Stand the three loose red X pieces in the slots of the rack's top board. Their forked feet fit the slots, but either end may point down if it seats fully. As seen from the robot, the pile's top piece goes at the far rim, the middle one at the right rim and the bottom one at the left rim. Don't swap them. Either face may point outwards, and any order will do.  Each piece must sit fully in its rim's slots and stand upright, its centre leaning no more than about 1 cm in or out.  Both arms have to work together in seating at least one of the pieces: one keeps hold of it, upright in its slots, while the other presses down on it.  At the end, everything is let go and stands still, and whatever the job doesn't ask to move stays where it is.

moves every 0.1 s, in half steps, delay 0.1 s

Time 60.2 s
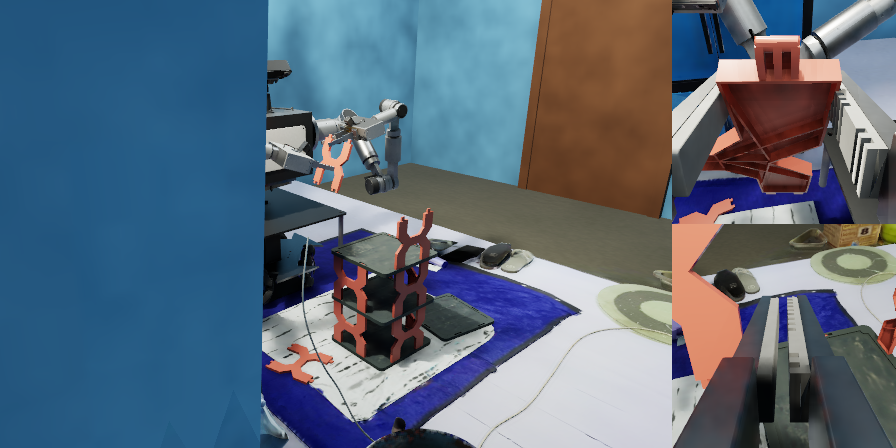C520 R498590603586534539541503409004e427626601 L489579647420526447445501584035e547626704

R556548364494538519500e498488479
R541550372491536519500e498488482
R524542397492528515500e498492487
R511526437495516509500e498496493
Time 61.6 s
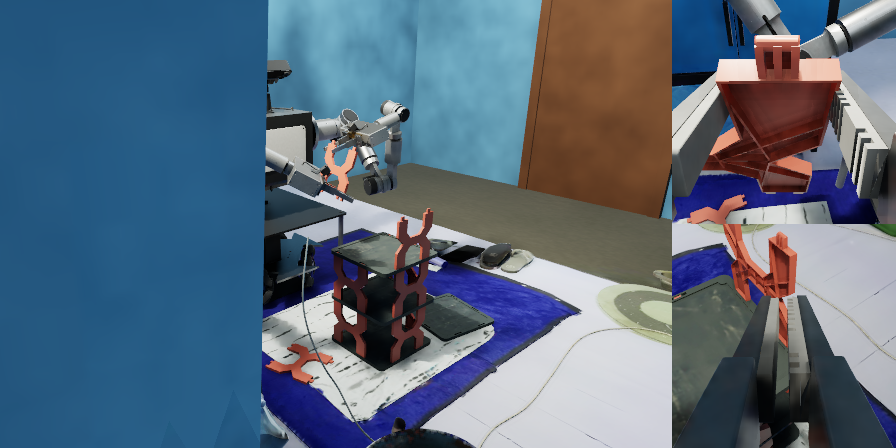C520 R510602570587549508509500400004e427623597 L493584634422529444441498581035e545626702

L523600372515488484490e478492477
L523616386515490478490e478490477
L520616407515492478490e479492481
L516596436513494480490e485494487
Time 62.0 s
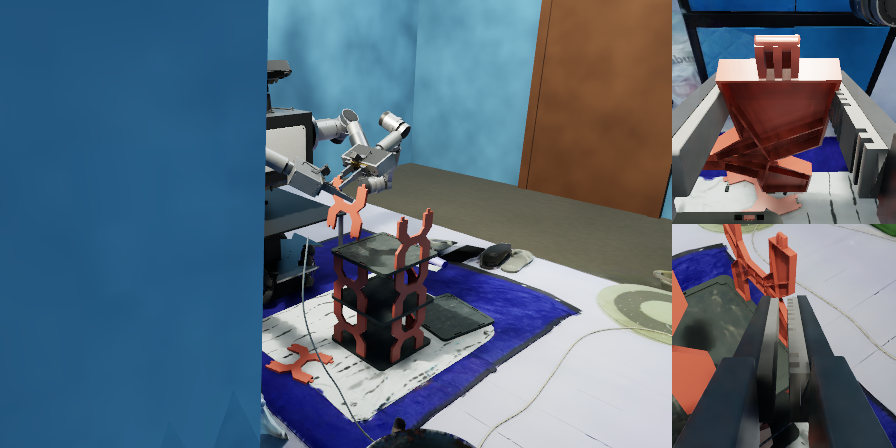C520 R510602570587549508509500400004e427623597 L498607608432544442434498576035e541624698

L510558466506496487490e491496492
L502520489e497500497
hold
hold
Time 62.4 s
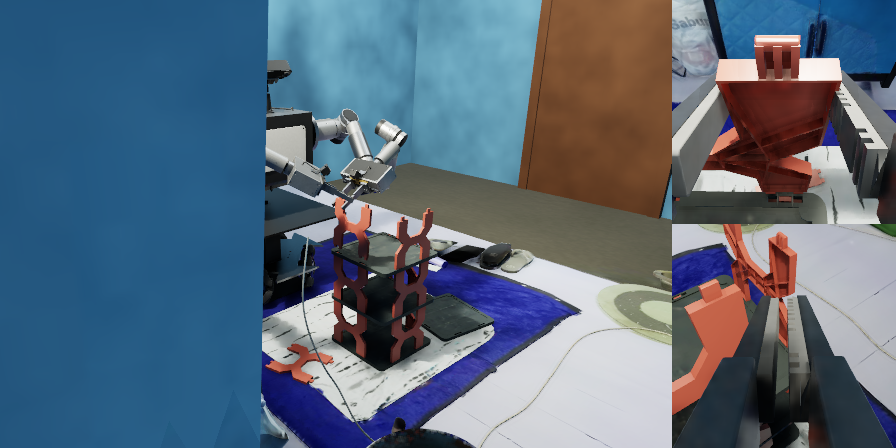C520 R510602570587549508509500400004e427623597 L500617601437552442433500574035e539624696

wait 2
L500502500
L500504500
L500504500
L500504500500502500490
L500506500
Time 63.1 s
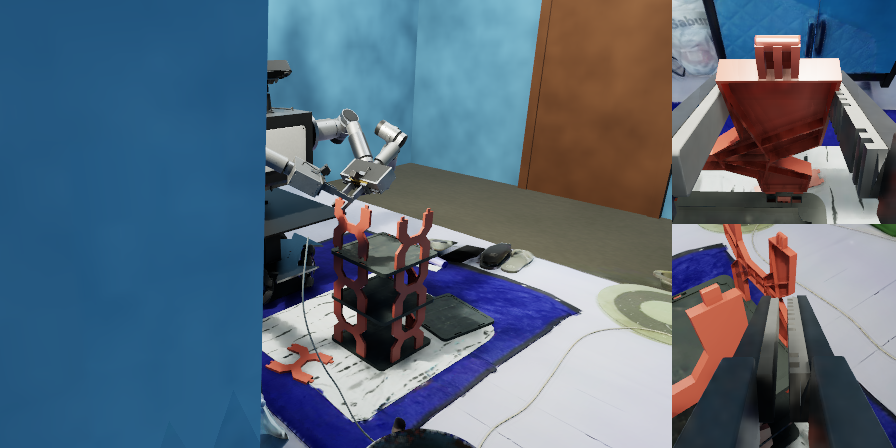C520 R510602570587549508509500400004e427623597 L499618601437552442433500574035e539624696

L500504500
L500504500
L500506500
L500506500
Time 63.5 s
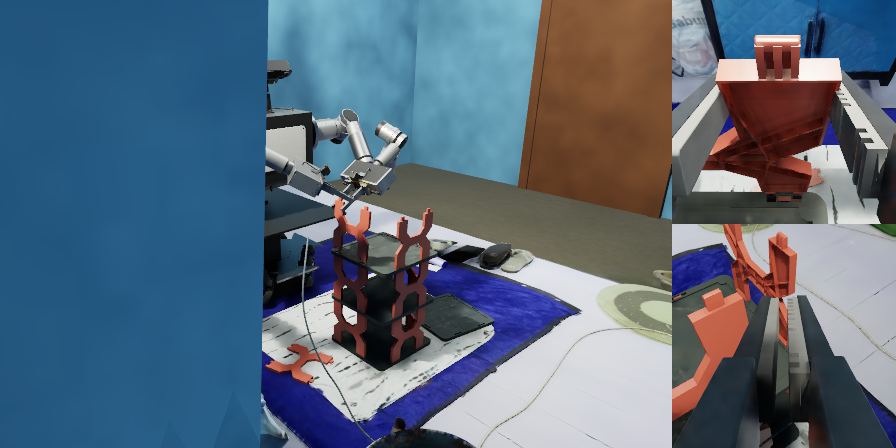C520 R510602570587549508509500400004e427623597 L499619601436552443433500575035e539624696

L500504500
L501504501
L500504500500502500490
hold
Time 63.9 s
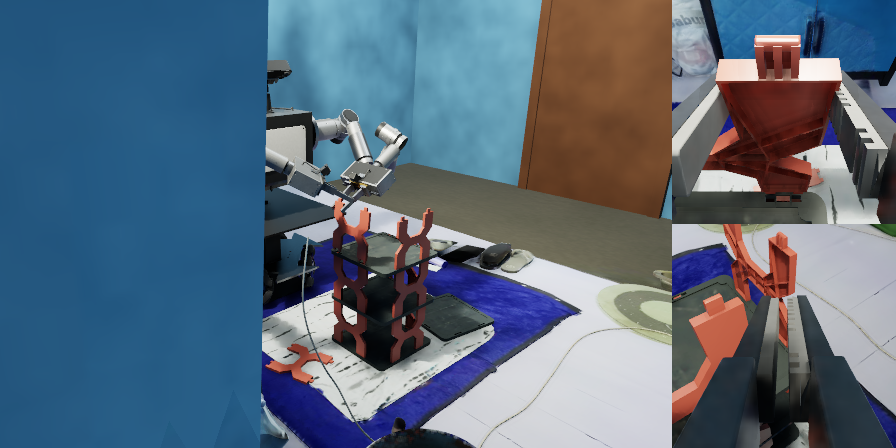C520 R510602570587549508509500400004e427623597 L499620601436552443433500575035e538625696

hold
hold
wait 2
L503502500
L503504500
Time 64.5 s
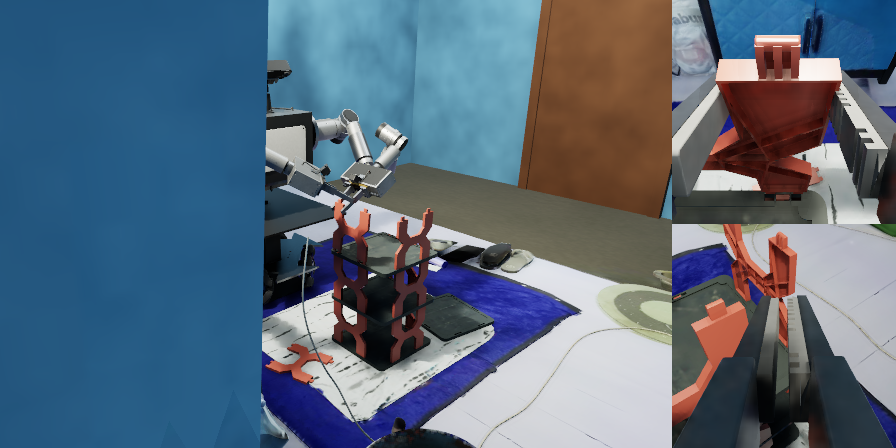C520 R510602570587549508509500400004e427623597 L499620601436552444434500575035e538625696

L501504501
L501504501
L501504501
L501502501
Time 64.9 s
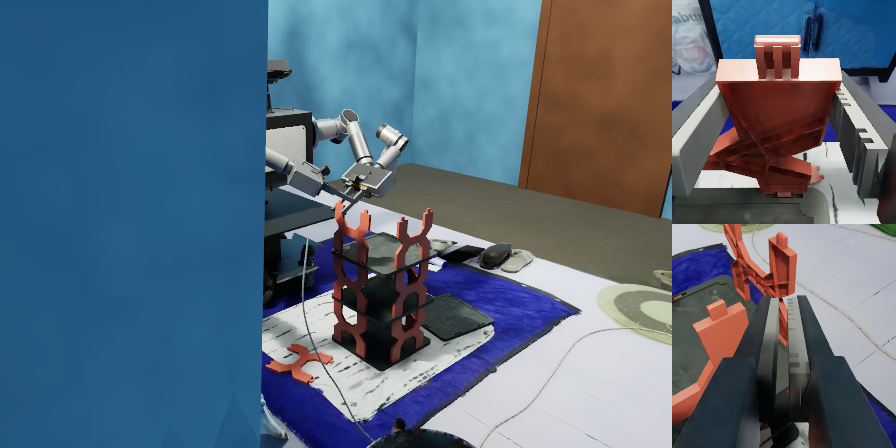C520 R510602570587549508509500400004e427623597 L499621601436552444434500575035e539625697

L501502501
L500504500
L500504500
L500504500
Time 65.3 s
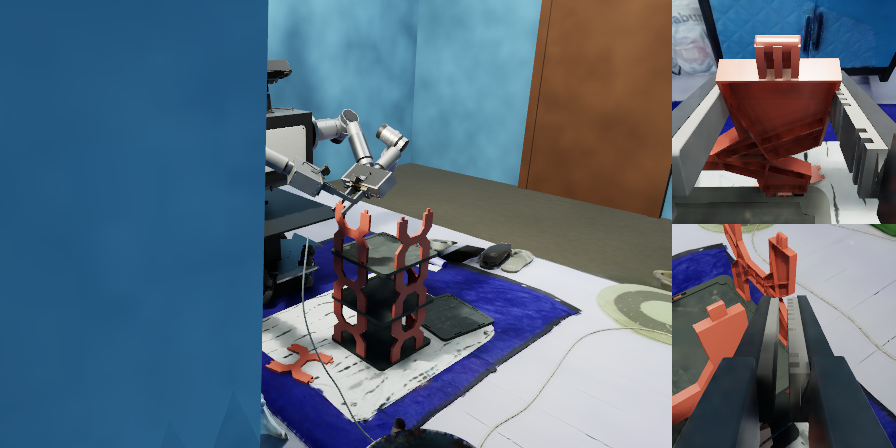C520 R510602570587549508509500400004e427623597 L500621601436552444434501575035e539625697

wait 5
L501500501
L503500503
L503500503
L503500503
hold
hold
hold
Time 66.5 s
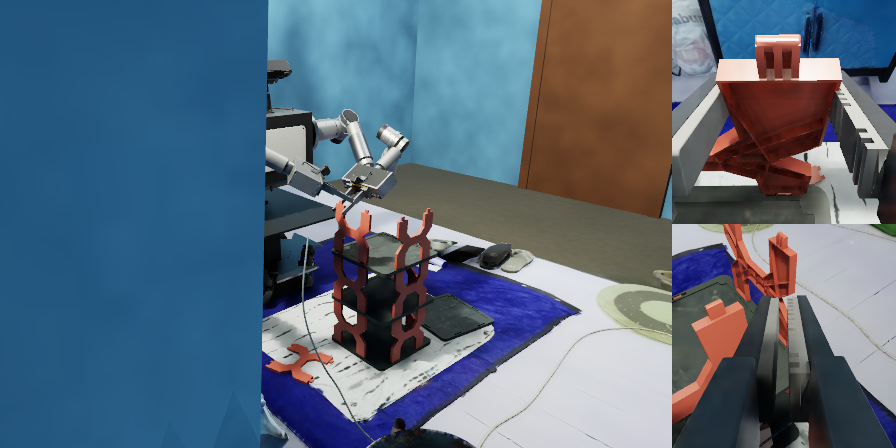C520 R510602570587549508509500400004e427623597 L500622602436551443434501575035e539626697

hold
L501502501
L500502500
L500504500
hold
L500500500
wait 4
L501500501
hold
L501498501500498500490
hold
hold
hold
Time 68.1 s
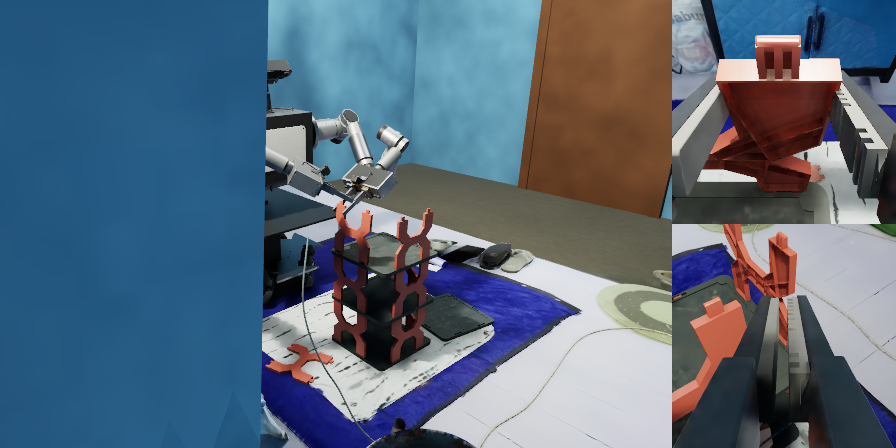C520 R510602570587549508509500400004e427623597 L500622602436551443434500575035e539626698

hold
L499500501
L500502500
L500504500
L499504501
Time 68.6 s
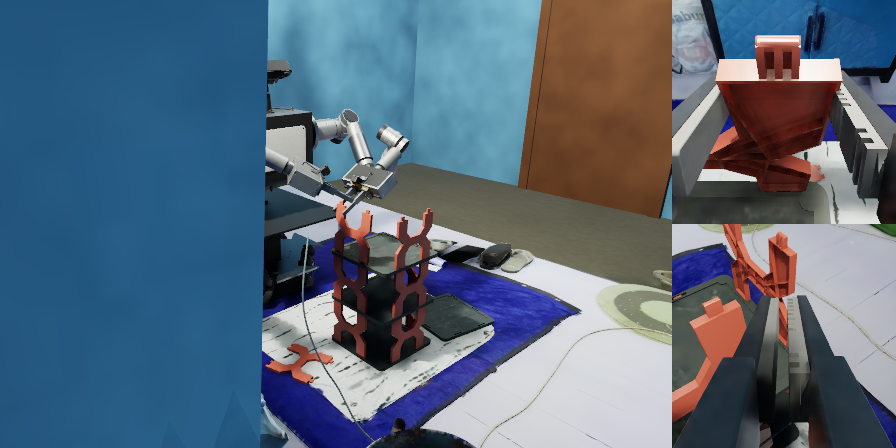C520 R510602570587549508509500400004e427623597 L500622602436551443433500575035e539627698

hold
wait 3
L499500499
L497500497503500497490
L498500496
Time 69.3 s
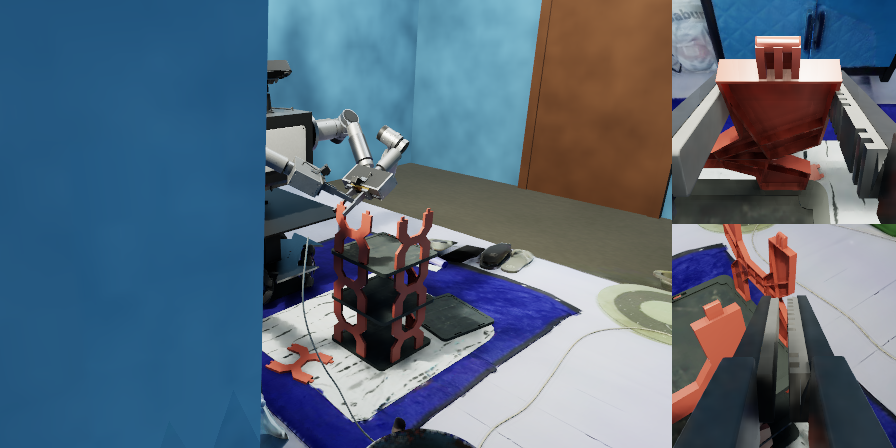C520 R510602570587549508509500400004e427623597 L500623602436552443433500575035e539627698

L497500494503500497490
L496500496
L497498497503500497490
L497500497
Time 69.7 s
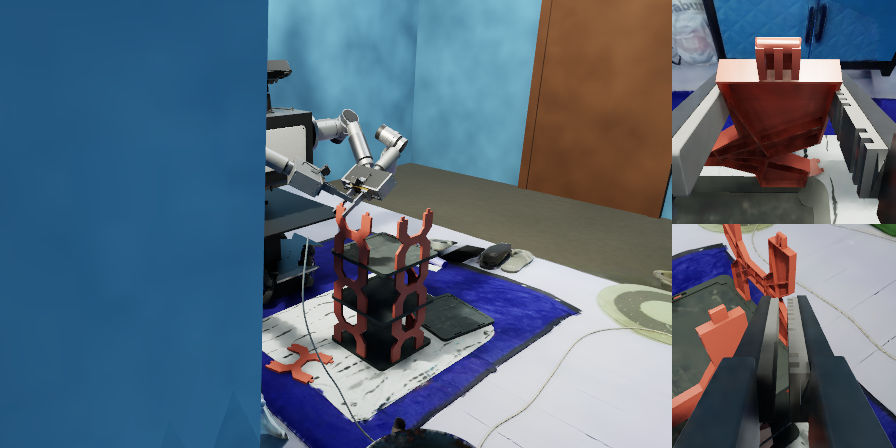C520 R510602570587549508509500400004e427623597 L500623601438555444433500574035e539625697

hold
L497500497501500499490
L497500497503500497490
L497498497
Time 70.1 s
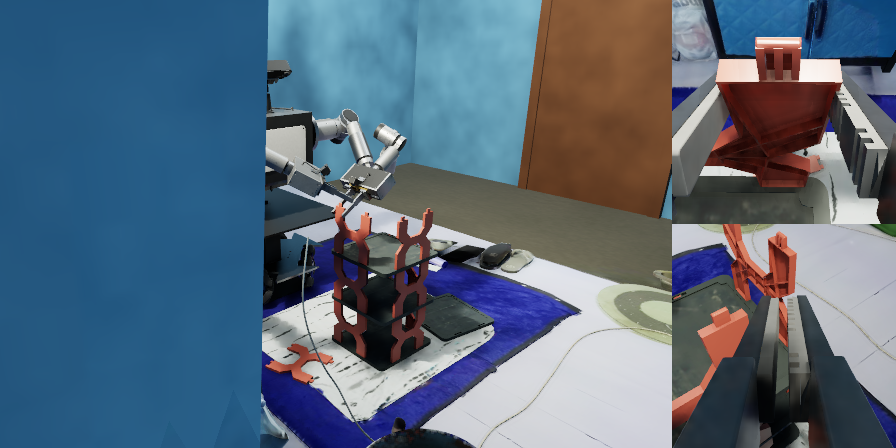C520 R510602570587549508509500400004e427623597 L500623601438556445433499574035e539624696

L496498496503500497490
L496500496
L497500497503500497490
L497500497
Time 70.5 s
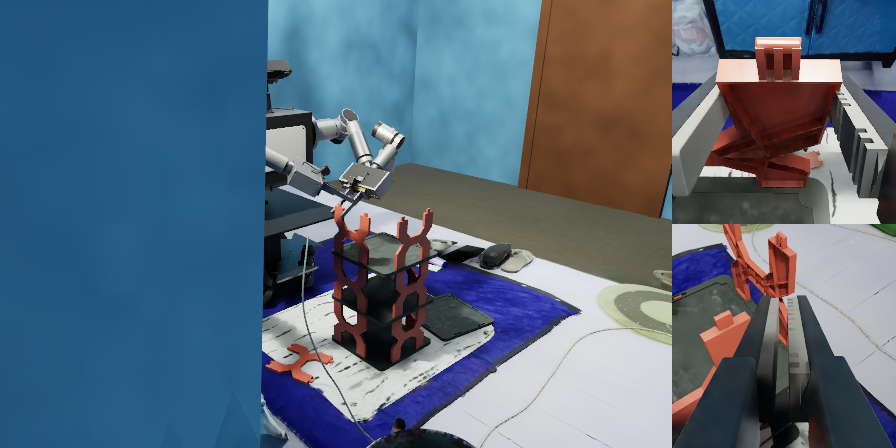C520 R510602570587549508509500400004e427623597 L499623600440558446433499574035e539622695

L497498497
hold
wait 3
R526518521e504512522
R575552563e511534567
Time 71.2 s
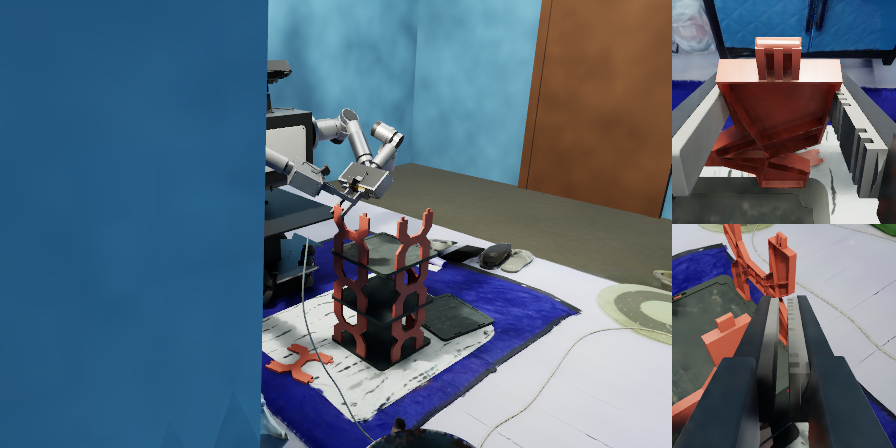C520 R511603570587548508509500400004e427624598 L499623600440559446433499574035e538622694

R580558576e512534576
R537528542e505518539
R508506510
hold
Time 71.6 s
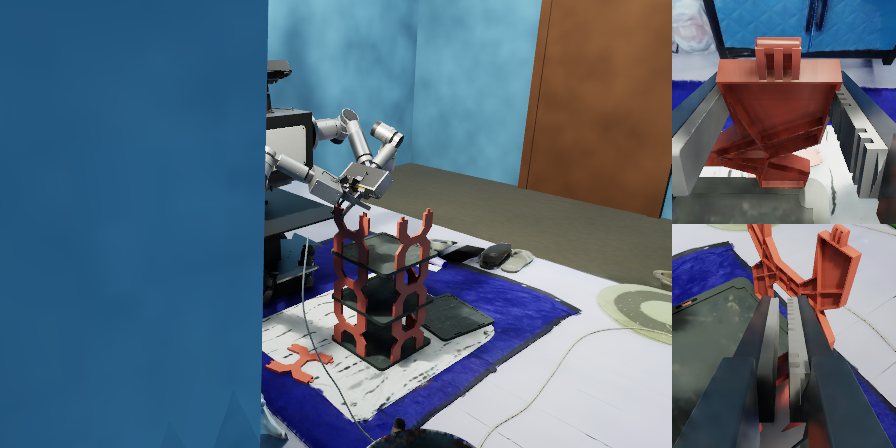C520 R522611581587549508510500400004e428629608 L499623600440559446433499574035e538621694

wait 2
R500504500
R500506500
R500506500
R500508500
R500508500
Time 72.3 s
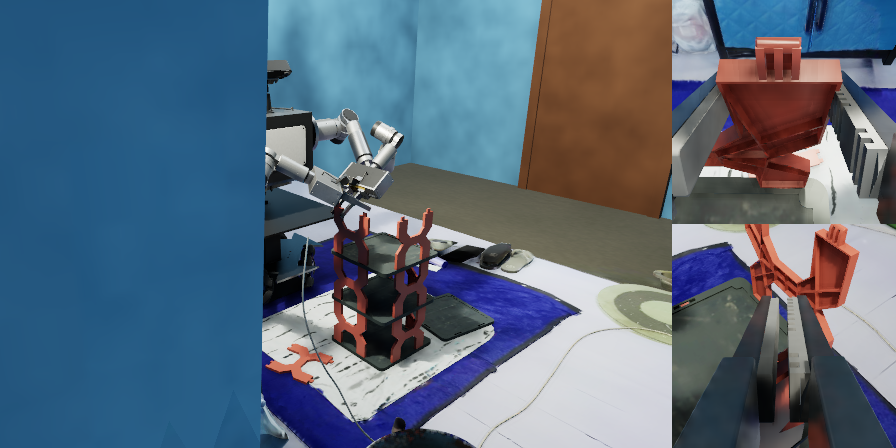C520 R523612581587549508509500400004e428629609 L499623600440559446433499574035e538621694

R500508500
R500508500
R500506500
R500506500
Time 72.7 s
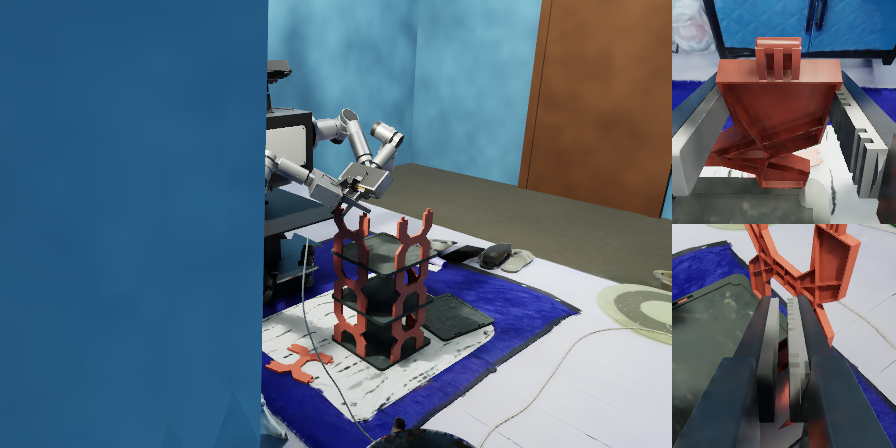C520 R523614581587549508509500400004e428630609 L499623600440559446433499574035e538621694

R500508500
R500508500
R500508500
R500500500
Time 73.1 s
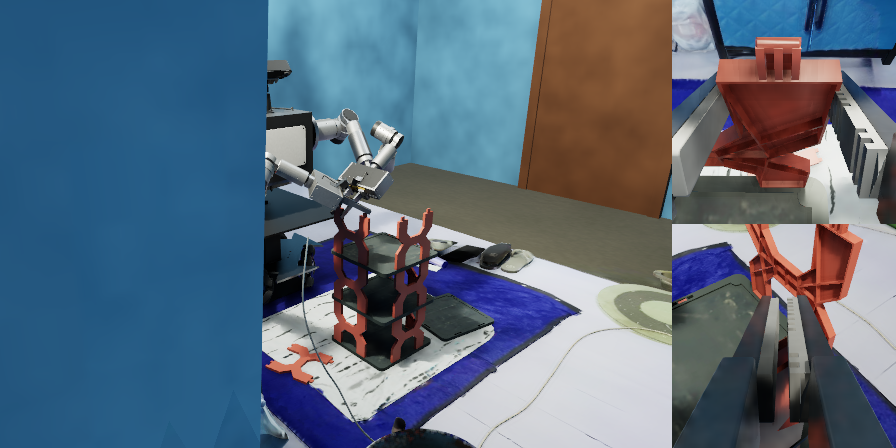C520 R523614581588548508509500400004e427631610 L499624600440560447433499574035e538621694

R500500500
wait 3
R500502500
R500504500 L500502500
R500506500
R500506500 L500502500
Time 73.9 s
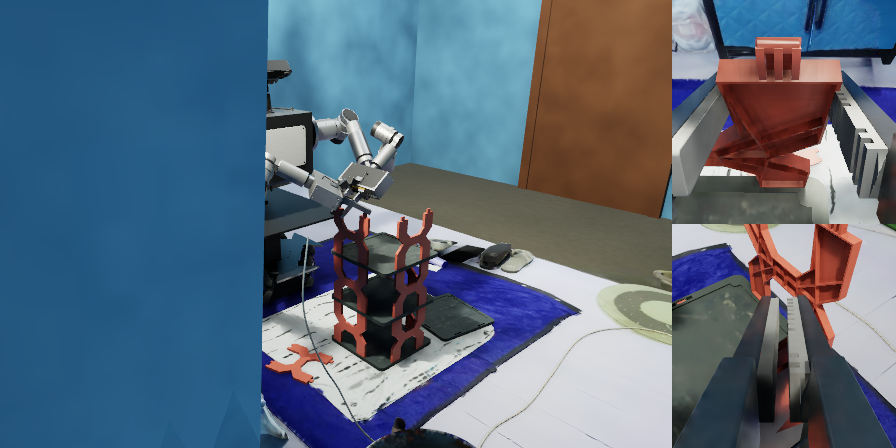C520 R523614581588548508509500400004e427631610 L499624600440560447433499574035e538621694

R500506500 L500504500
R499506499 L500504500
R500506500 L500504500
R500508500 L500504500
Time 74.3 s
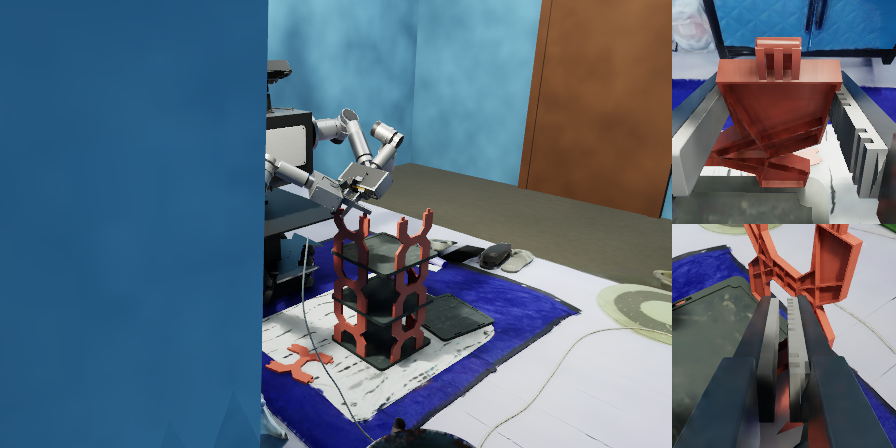C520 R523615581588547508509500400004e427632610 L499624600440560446433499574035e538622694

R499508499
R497508500
R499510501
R500510500
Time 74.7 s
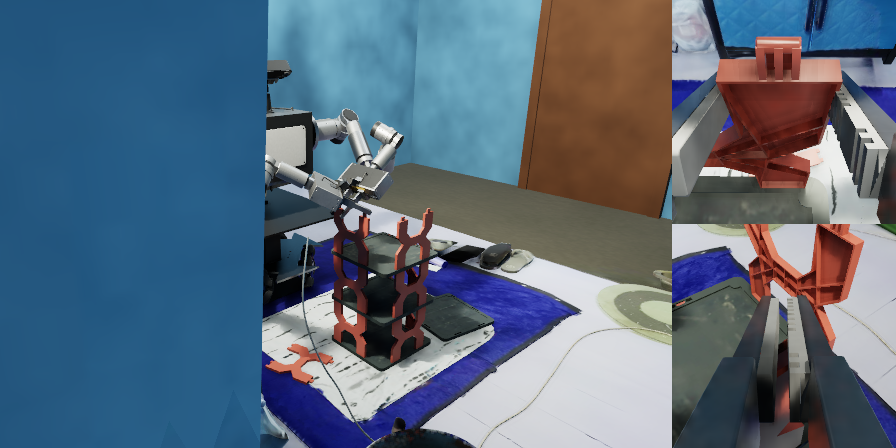C520 R523615581588546508509499400004e427632610 L499624600440559446433500574035e538622694

R499508499
R499506499
R497506500
R497506500
R499506499
R499508499
R497506500
R497506500
R500508500
R500506500
R499506499
R497506500
R497506500
R499506499
R499494499
R499482499
R497478500501500501526 L500500500501500499527
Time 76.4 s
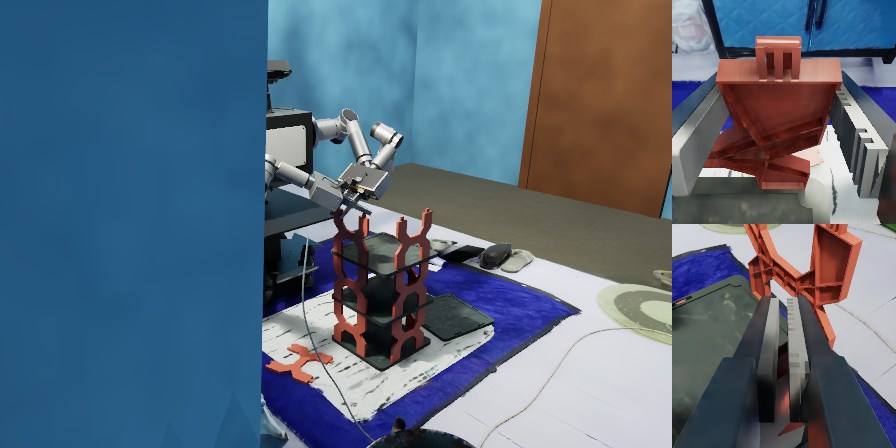C520 R523615581588548508509499400004e427631610 L498624600440559446433500575035e538622694

R494474500500500500526 L500502500501500499527
R494472500499500499516 L500500500500500500522
R490466499500500500540 L509480508500500500517
R486458498500500500540 L518458513500500500509
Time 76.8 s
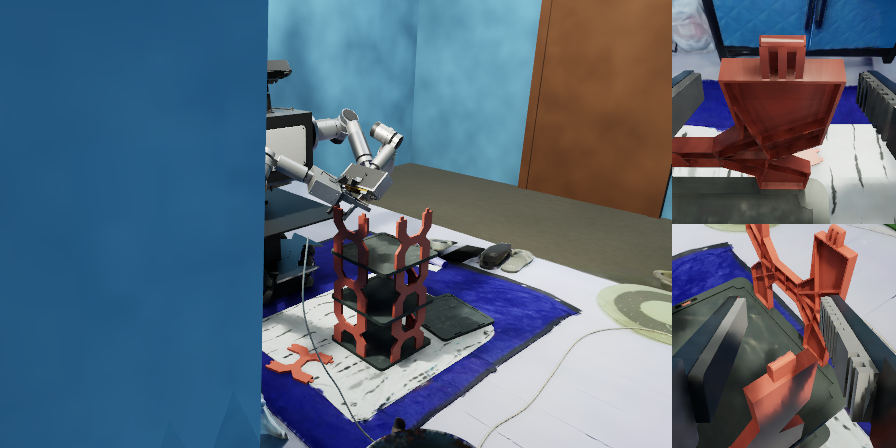C520 R522612581587548508510499400029e428629608 L498624600440560447433500574061e538622694

R490470499500500500529 L515464511
R497488500500500500516 L507480507
R497492500 L506484505
R497492500 L506486505
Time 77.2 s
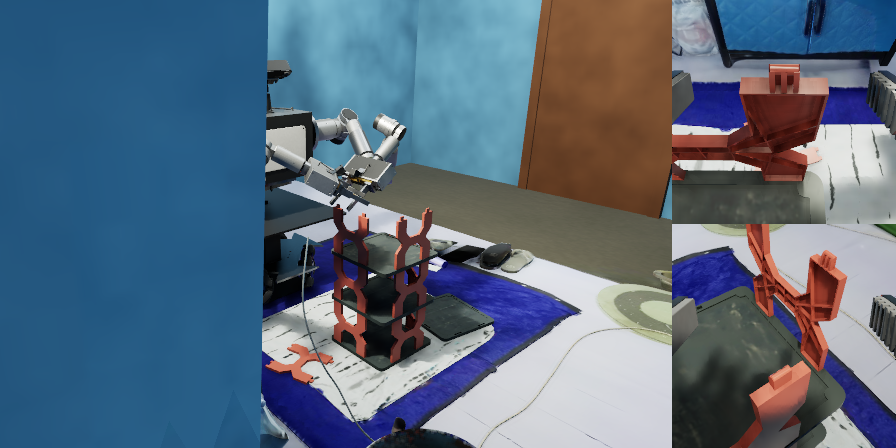C520 R520605581587549508510499400069e430625606 L501617602440560447433500575070e540618694

R497494500 L504488504
R497494500 L504488504
R500494500 L504488504
R500496500 L504490504
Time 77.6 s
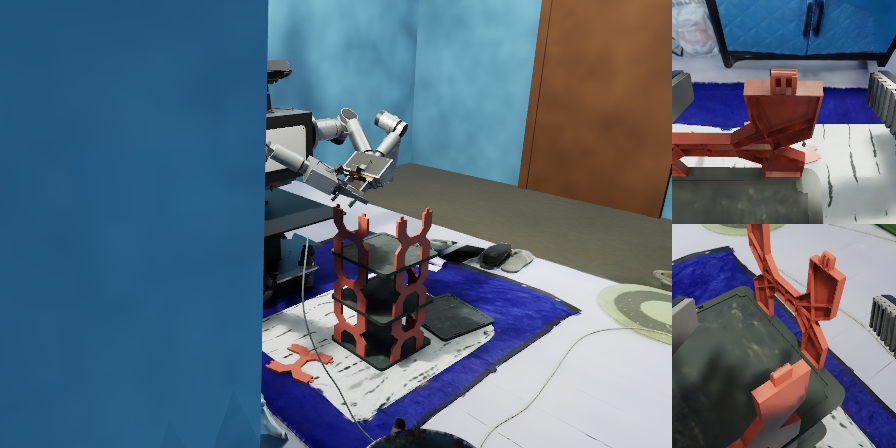C520 R519604581587549508509499400069e430625605 L502615603440560447433500575070e541617693

R497496500 L503492503
R497496500 L503494503
L503494503
R500496500 L503494503
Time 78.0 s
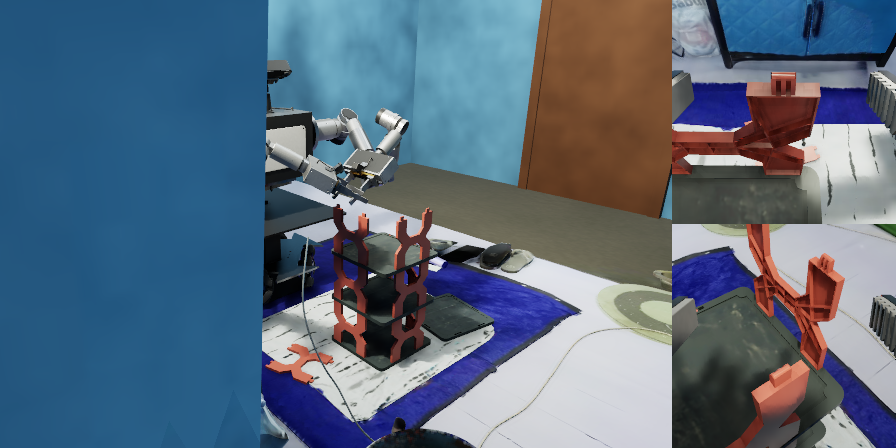C520 R519604581587549508509499400069e430624605 L503613604440560447433500575070e542616693

R499496501 L503494503
L501494501
R500498500 L501496501
R500496500 L501496501
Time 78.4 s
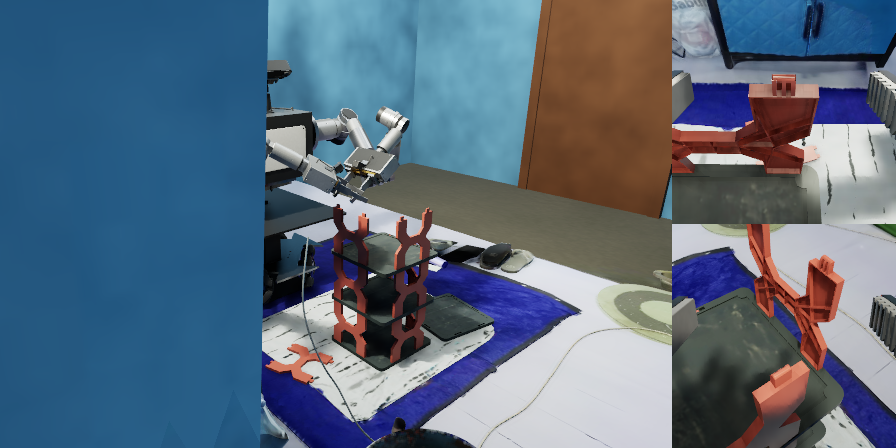C520 R519603581587549508509499400069e430624605 L503612604440560447433500575070e542615693

L501496501
L501496501
R499498499 L501496501
R499496499 L501496501
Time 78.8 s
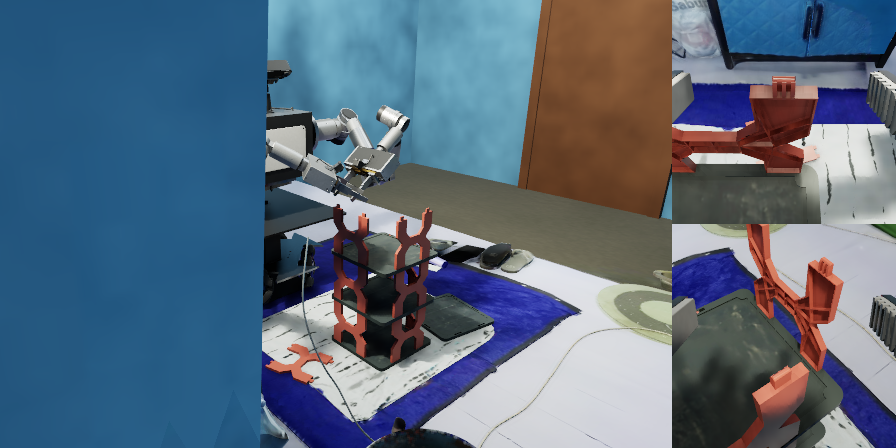C520 R519603581587549508509499400069e430624605 L503611604440559446433500575070e543615693

L501496501
R499498501 L503496503
R499498501 L503496503
R500498500 L501496501
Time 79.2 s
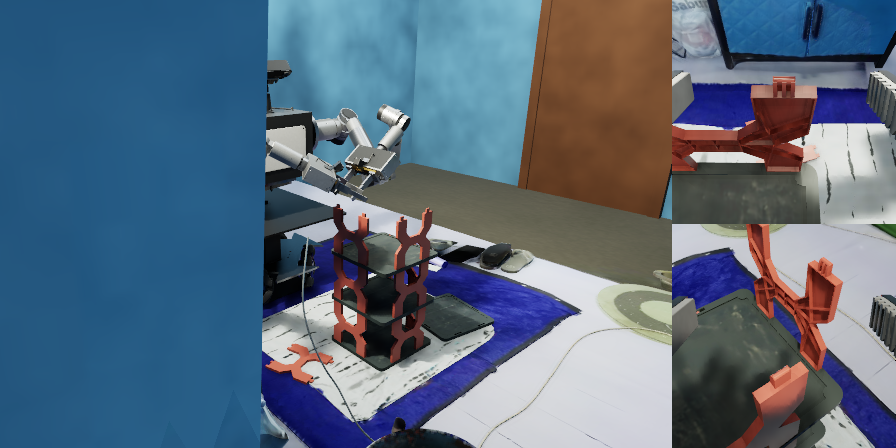C520 R519603580587549508509499400069e430624605 L504610605440560447433500575070e543614693

hold
hold
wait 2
R497504494504504501500e500500500
R493516480514514505500e497504500
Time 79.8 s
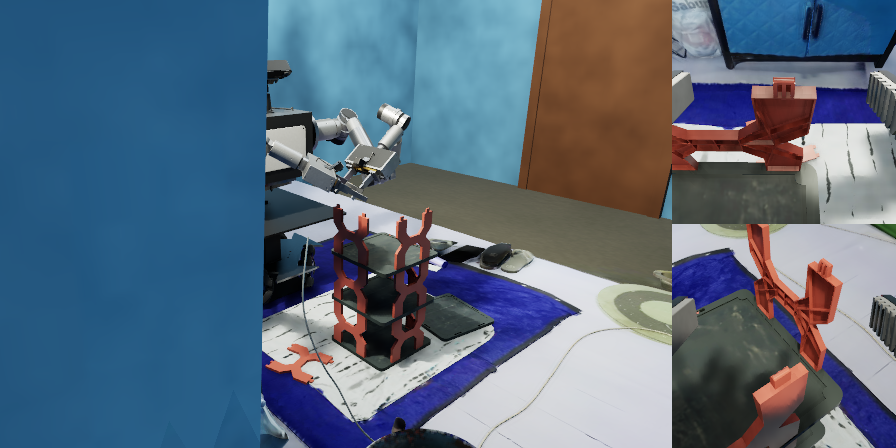C520 R519602580587549508509499400069e430624605 L504610605440560447433500574070e543614693

R490532464527526509500e496506499
R485544451537536512500e494508497
R479552446543544515500e494508497
R473554443542546514500e493510499
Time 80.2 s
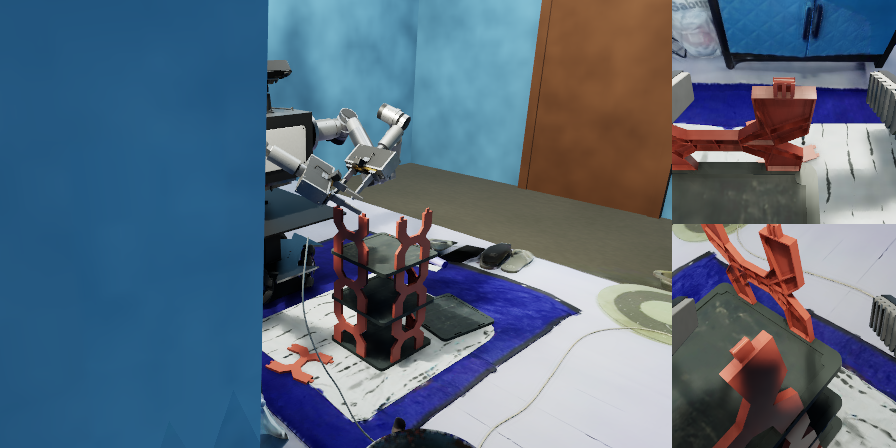C520 R516608573585553502490519402069e430624604 L504610605440560447433500574070e543614693

R472552445540546512500e493510499
R472548453536542511500e493508499
R477538463526532507500e493508499
R485522478516520504500e496506499
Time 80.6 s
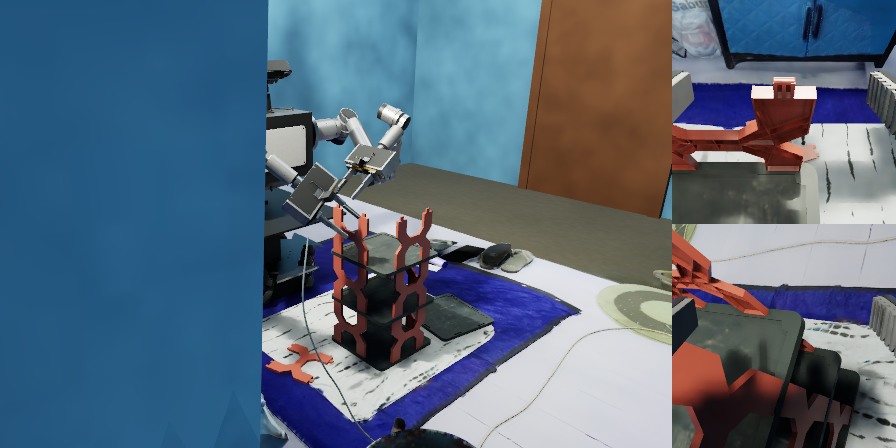C520 R511619562578562491456545422069e428626604 L504610605440560447433500574070e543614693

R494508492506508503500e500502500
hold
hold
hold
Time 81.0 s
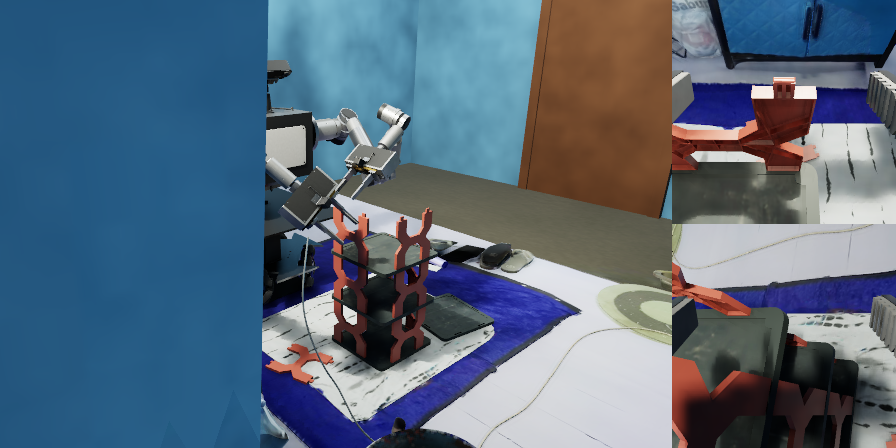C520 R509622559576565489448549430069e428627604 L504610605440560447433500574070e543614693

hold
R501522501499498504500e499504501
R500578503500494521500e494512503
R490646508499490543500e490516505
R471696514496484558500e486524509
R446720521494480565500e483528509
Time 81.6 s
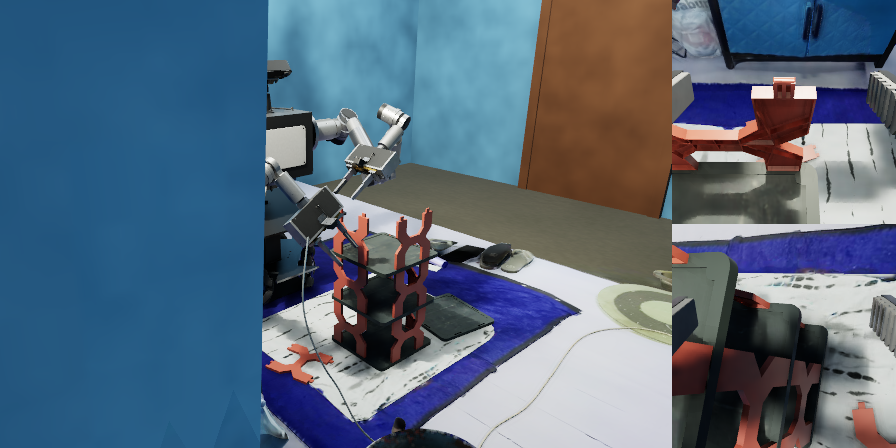C520 R507645560559580492443536426069e426630605 L504610605440560447433500574070e543614693

R423718525494478565500e482528511
R409688522496478561500e485524511
R415644519497480551500e488518508
R444582511497486530500e490512505
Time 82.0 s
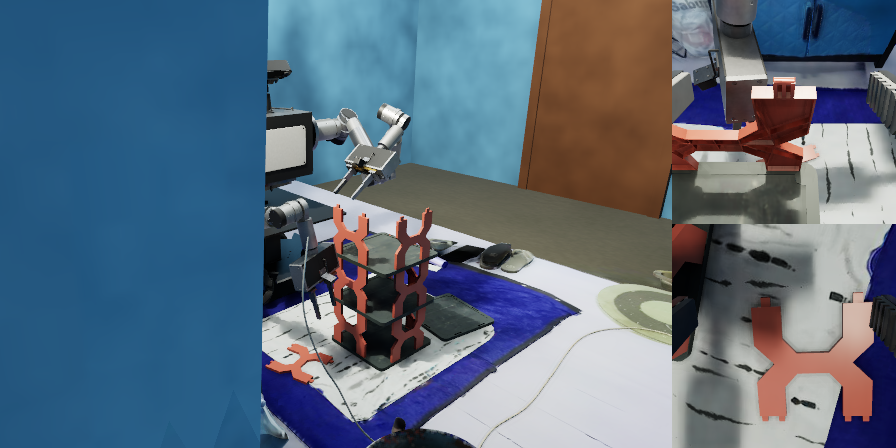C520 R490689565517598496446506416069e423635607 L504610605440560447433500574070e543614693

R478528504499496510500e494506503
R497504500
hold
hold
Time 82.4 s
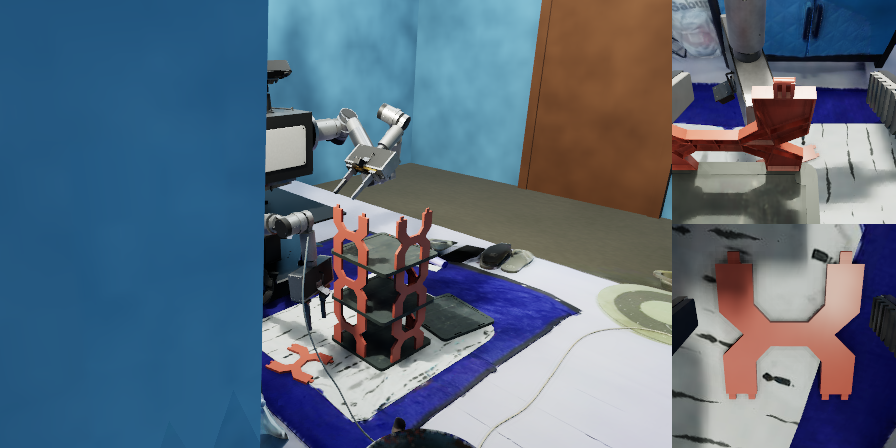C520 R485696566509600495450500414069e422636607 L504610605440560447433500574070e543613693

hold
L497486506500502503500e503494500
L487452526498506509500e508486500
L475410551494512519500e516478501
L468378576490520523500e523468502
L465364601488526522500e524462503
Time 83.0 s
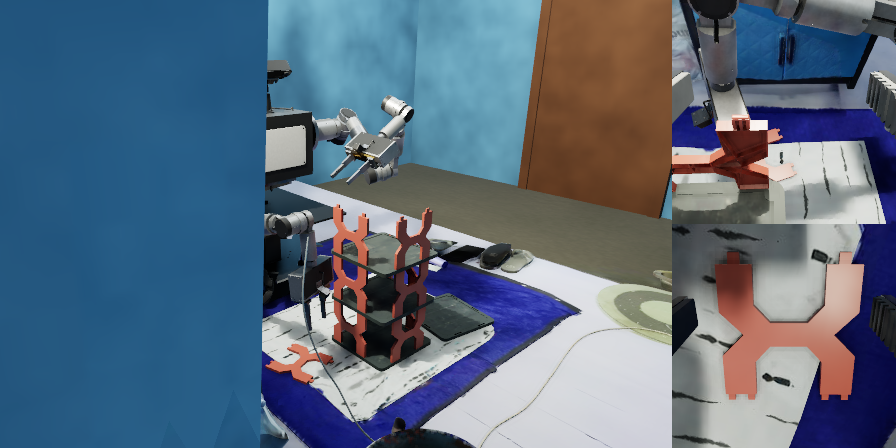C520 R485696566509600495450500414069e422636607 L500596613431551450439495579070e546610693

L467366619487528518500e524458503
L470380627486528512500e523460505
L477406620488526508500e520462505
L486436598489522503500e514472505
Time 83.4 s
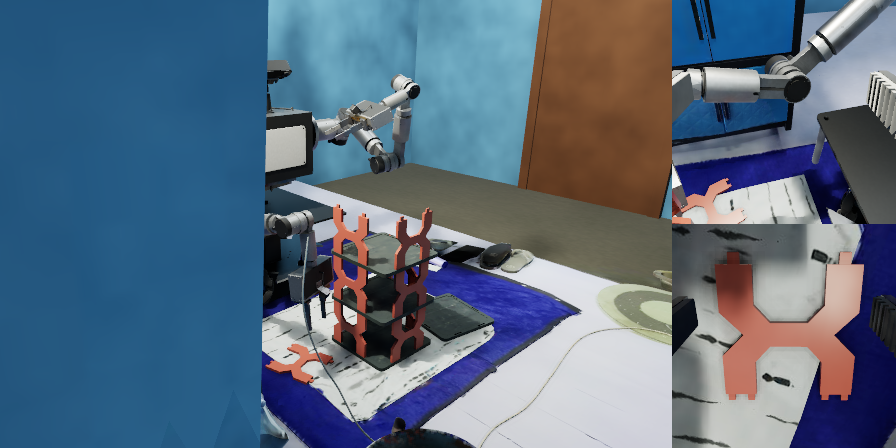C520 R485696566509600495450500414069e422636607 L493568639416538461457496590070e551602694

L491464560494514500500e509482502
L497488521e504492501
L499498504
hold
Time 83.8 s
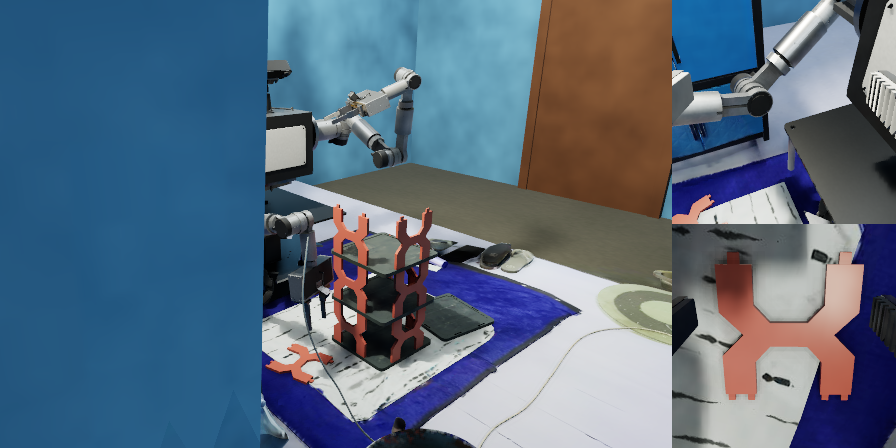C520 R485696566509600495450500414069e422637608 L491561649412536467465500594070e553598694

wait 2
R470546494504500504500e488516508
R393650489511502515500e459546524
R323722501514502526500e437566537
R341682517511500524500e446552532
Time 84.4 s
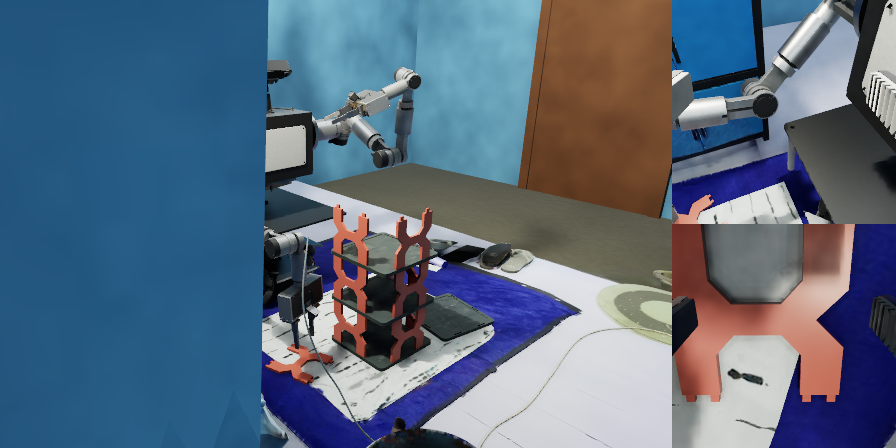C520 R470717564501600499449500414069e417641610 L491561650412536467465500594070e553598694

R428576513505500510500e475522515
R489512503
hold
hold
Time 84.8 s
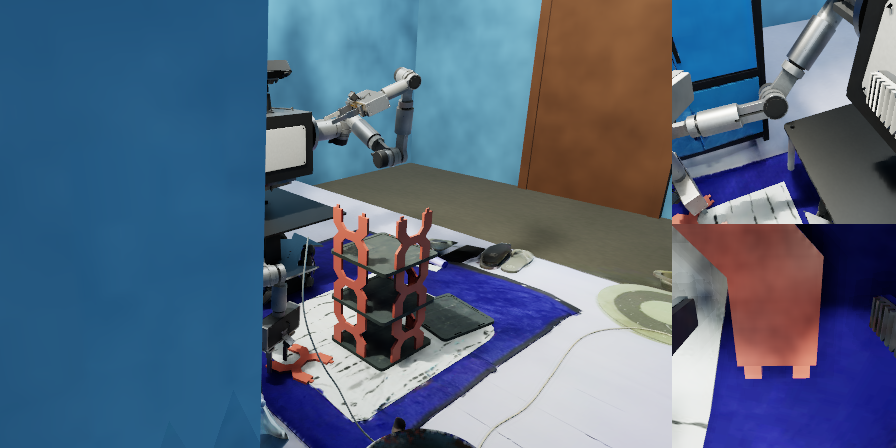C520 R454734567493600503449499414069e411647614 L491561650412536467465500594070e553598694

hold
R501502501500500500482
R503506503500500500482
R501504501500498500491
R501504501
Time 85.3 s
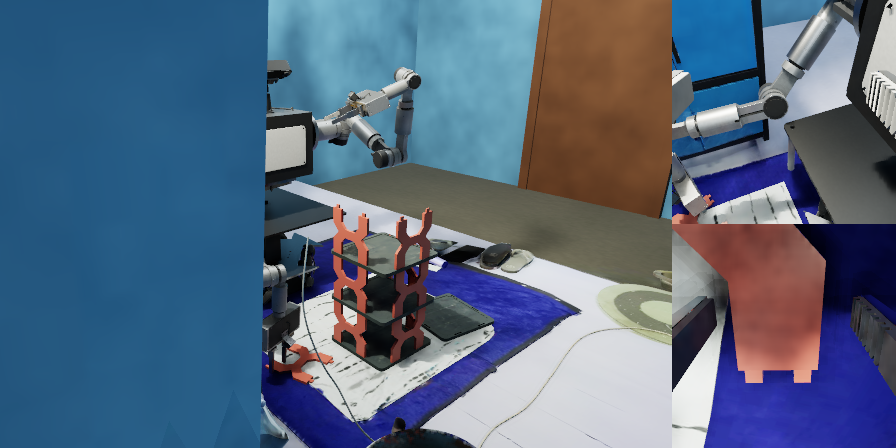C520 R455734567493600503449499414054e411647614 L491561650412536467465500594070e553598694

R503506503
R503504503
R501504501
R500506500
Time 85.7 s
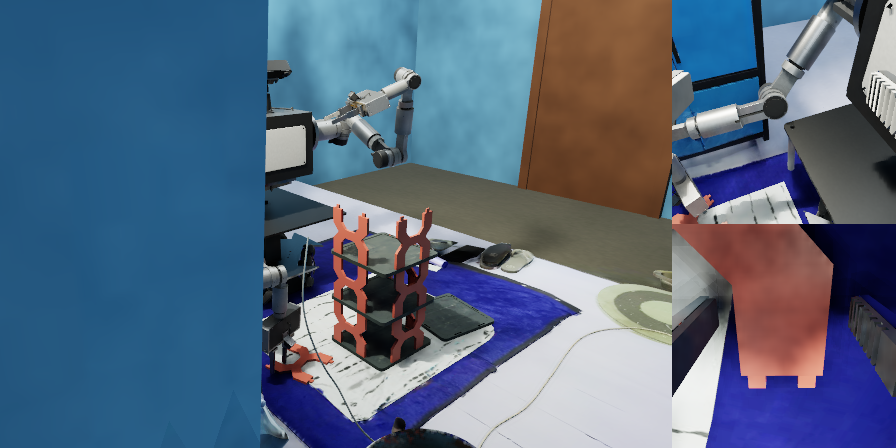C520 R455735567493600503450499413052e411647614 L491561650412536467465500594070e553598694

R501506499
R500506500
R500506500
R500506500
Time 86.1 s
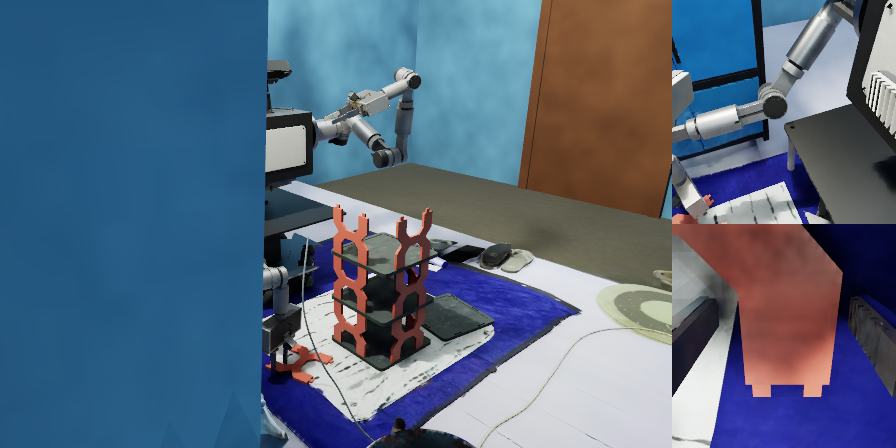C520 R456736567493600503450499413052e411647614 L491561650412536467465500594070e553598694

R500500500
R500500500
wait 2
R500498500
hold
R499498501500500500460
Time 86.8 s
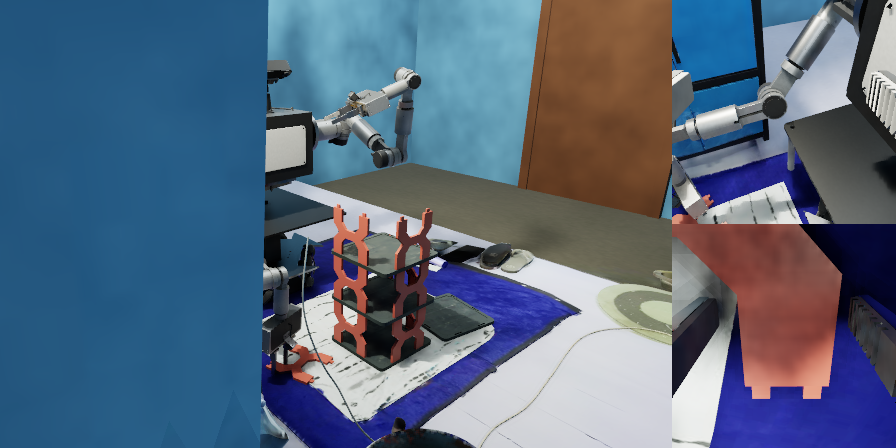C520 R456736567494600503450499413052e411647613 L491561650412536467465500594070e553598694

R500498500500500500460
R500500500500500500460
R500500500500500500465
R500500500500500500465
